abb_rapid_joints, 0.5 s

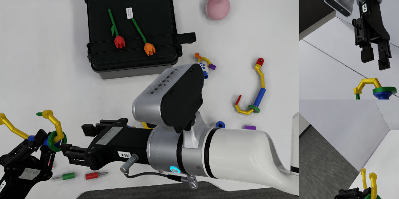R joints 53 102 -104 -127 59 77 54, 254 122 430, 19 81 -55, 65 -53 -55, 45. L joints 33 -108 98 82 -151 -76 -167, 266 190 381, 76 -59 28, -13 -56 -82, 14. Camera 160 27 977, 27 -1 -96, -5 -100 0
T_ROB_R: MoveAbsJ [53.0,102.3,-103.6,-126.9,59.5,77.3,54.4], vmax, fine, tool0;
T_ROB_R: g_MoveTo 45.4;
T_ROB_L: MoveAbsJ [32.6,-108.5,97.7,82.3,-151.4,-76.5,-167.4], vmax, fine, tool0;
T_ROB_L: g_MoveTo 13.9;

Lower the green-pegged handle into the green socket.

T_ROB_R: MoveAbsJ [57.6,90.7,-98.4,-110.0,83.5,76.5,14.4], vmax, fine, tool0;
T_ROB_R: g_MoveTo 46.3;
T_ROB_L: MoveAbsJ [32.5,-108.4,97.8,82.3,-151.5,-76.3,-167.3], vmax, fine, tool0;
T_ROB_L: g_MoveTo 0.0;
